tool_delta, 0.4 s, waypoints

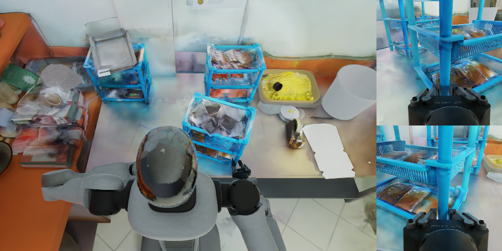R 250 1108 455, -13 42 90, 99 0 15, 23. L -2 1107 539, 70 35 62, 66 -1 -75, 23. Camera 1193, 0 86 51, 100 0 0

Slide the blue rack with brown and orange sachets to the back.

R562396605502506500477 L486368444537501487477
